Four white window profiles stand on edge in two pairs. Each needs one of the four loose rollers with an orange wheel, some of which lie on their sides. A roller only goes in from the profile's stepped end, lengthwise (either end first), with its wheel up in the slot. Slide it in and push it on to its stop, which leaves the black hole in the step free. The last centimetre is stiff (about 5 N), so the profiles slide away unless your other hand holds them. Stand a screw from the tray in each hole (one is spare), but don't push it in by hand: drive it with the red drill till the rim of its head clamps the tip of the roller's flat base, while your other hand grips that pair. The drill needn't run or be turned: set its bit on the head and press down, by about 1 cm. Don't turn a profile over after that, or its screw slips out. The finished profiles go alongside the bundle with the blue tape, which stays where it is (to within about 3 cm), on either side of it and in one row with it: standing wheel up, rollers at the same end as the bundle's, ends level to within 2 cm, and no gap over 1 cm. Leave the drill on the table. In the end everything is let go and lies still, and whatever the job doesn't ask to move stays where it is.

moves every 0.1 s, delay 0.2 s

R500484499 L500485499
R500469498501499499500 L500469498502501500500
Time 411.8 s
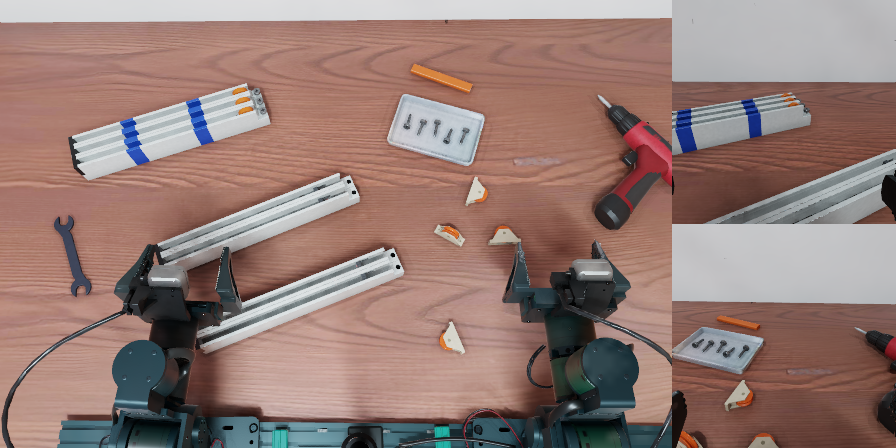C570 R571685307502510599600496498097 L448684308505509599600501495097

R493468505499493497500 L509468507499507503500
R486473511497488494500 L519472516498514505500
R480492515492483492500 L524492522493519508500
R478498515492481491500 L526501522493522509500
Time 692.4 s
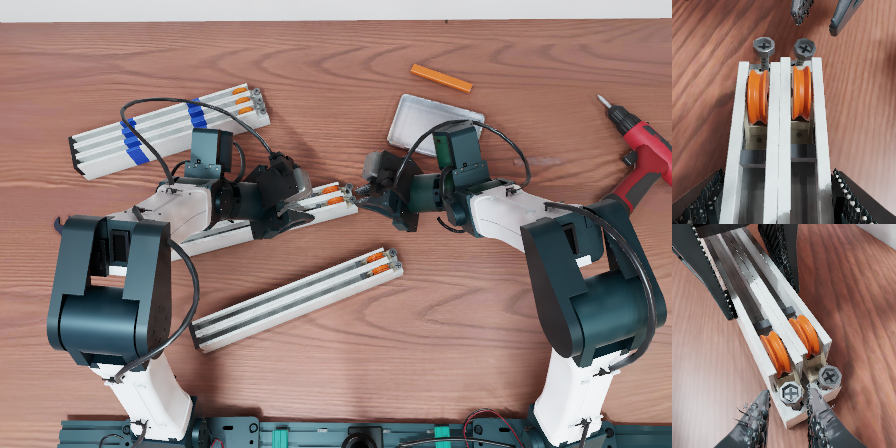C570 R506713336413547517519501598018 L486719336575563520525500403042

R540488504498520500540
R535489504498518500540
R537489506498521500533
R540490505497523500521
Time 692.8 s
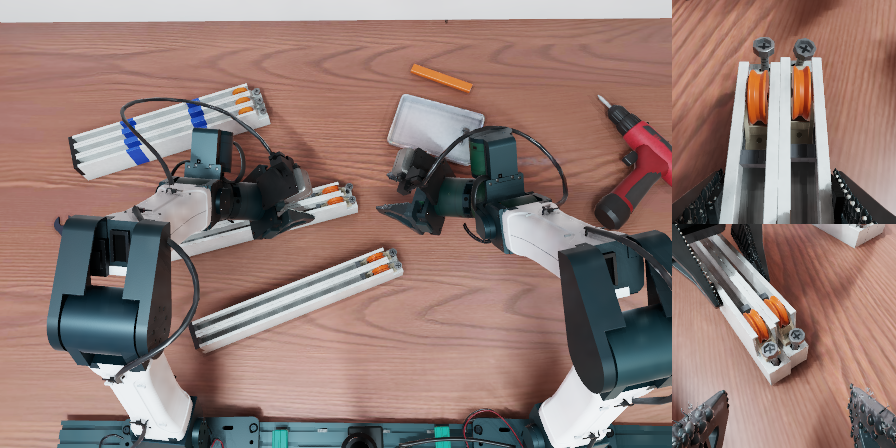C570 R517709336417547529534501594063 L486719336575563520525500403042

R547492505495527499506
R548492507495529499500
R546492507496529499500
R546493506495530500500
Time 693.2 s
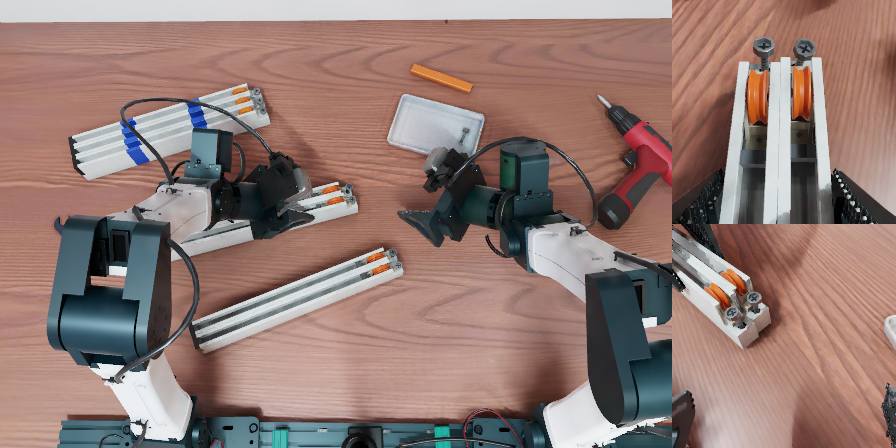C570 R529709336426551544554505584089 L486719336575563520525500403042

R546494505495530500500
R546494505495531500500
R546495504495531499500
R547496503494531499500
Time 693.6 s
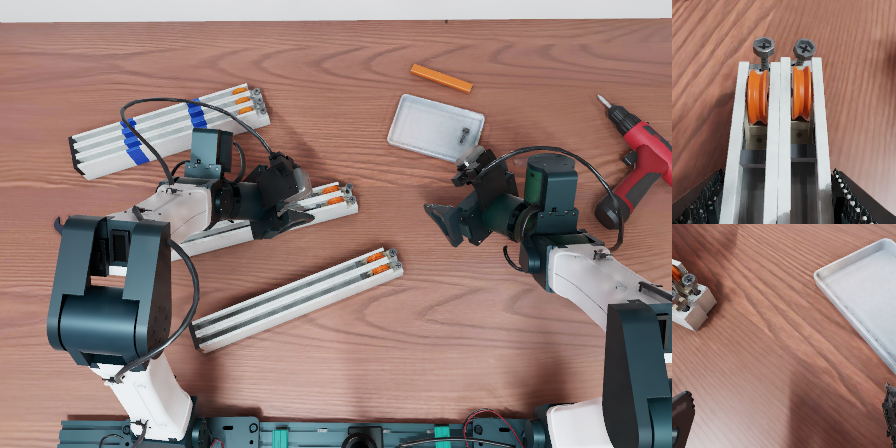C570 R541709336441556559574509566089 L486719336575563520525500403042

R548497502494532499500
R547497502495532499500
R548493504496532499500
R549489506497532499500
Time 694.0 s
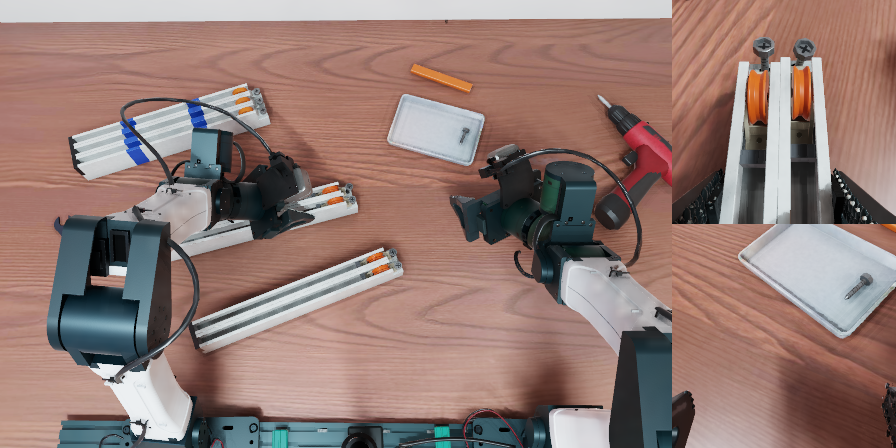C570 R553709337460561568590511543089 L486719336575563520525500403042

R550484509499532499500
R550478512501532499500
R544477513503528498500
R539478512503524498500
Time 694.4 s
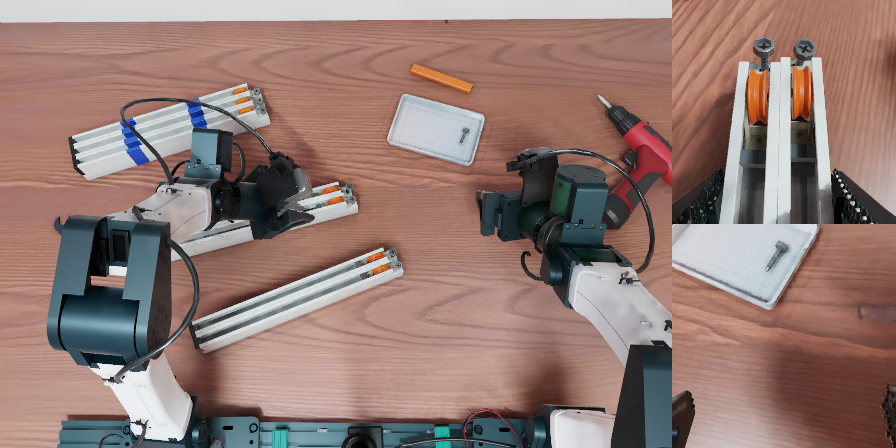C570 R565711337481568570598511516089 L486719336575563520525500403042

R534483509502521499500
R533485508502520499500
R532487507502519499500
R532490506501519499500
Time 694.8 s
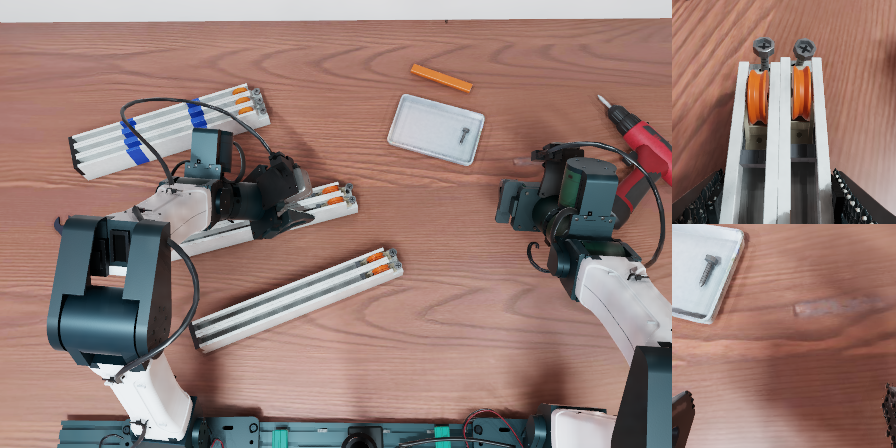C570 R573710338497571571599509495089 L486719336575563520525500403042

R532493505500519499500
R532494505499519499500
R540492505499523498500
R548490506499527497500
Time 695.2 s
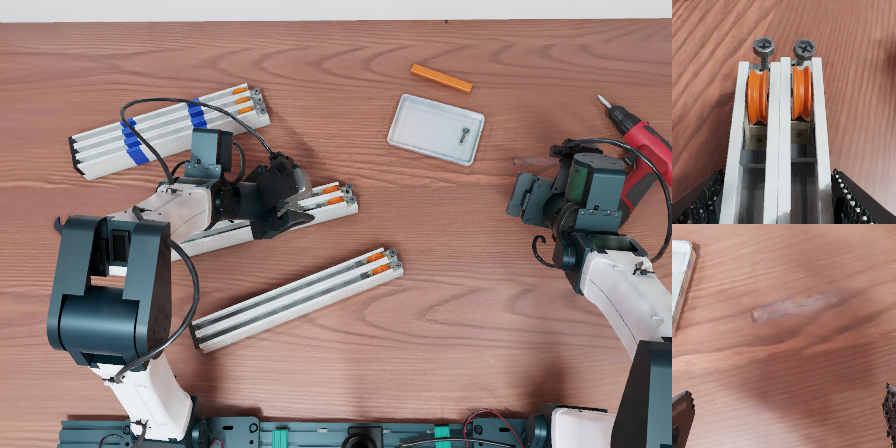C570 R580711338508573568598508480089 L486719336575563520525500403042

R555489506499529497500
R557489505499530497500
R544488504501523497500
R542492503501522497500
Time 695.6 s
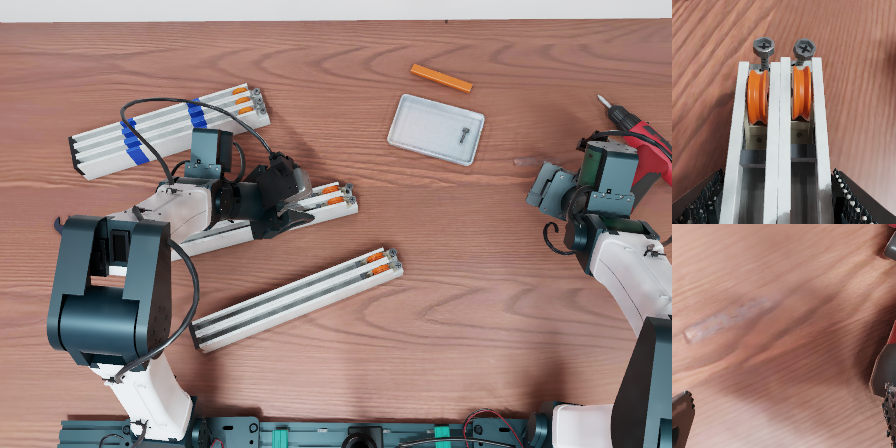C570 R590712338521577560592505462089 L486719336575563520525500403042

R542495501500521497500
R543498501500521497500
R537499502501517497500
R531499503501513497500
